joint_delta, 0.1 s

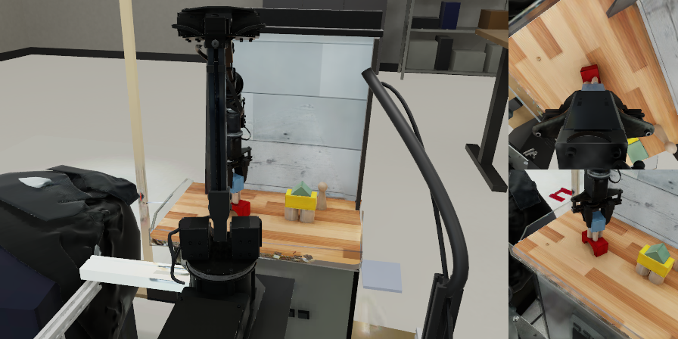R joints 12 13 23 2 55 -48, 304 52 81, 1 0 -100, 85 -53 1, 30. Camera -488 -131 451, 90 16 -39, 18 -98 1

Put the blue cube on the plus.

R500507498501501500470
